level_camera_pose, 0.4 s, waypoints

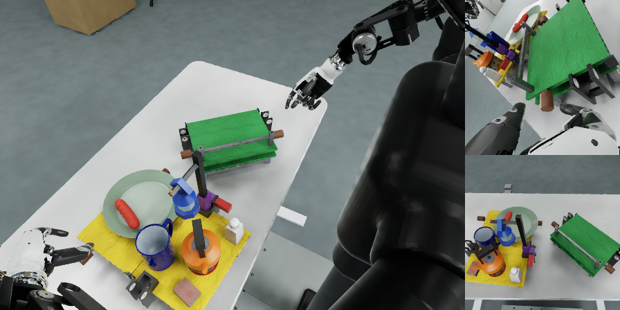R 166 604 690, -71 40 -58, -19 68 71, 37, tips -16 116 200, -17 169 214, -29 117 165, -49 121 160, -70 124 156. L -280 516 235, 29 70 65, -92 2 39, 48, tips 19 96 206, 20 174 209, 30 114 157, 51 119 153, 72 124 149. Camera 697, 0 77 64, 100 0 0
R542651422429540442481568571037t500500500i500500500m500500500r500500500l500500500 L430629309529570565408502539048t500500500i500500500m500500500r500500500l500500500

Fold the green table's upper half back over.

R542644431429541443480566572044t500501500i500499500 L430629309530570565408502540054t500502500i500499500
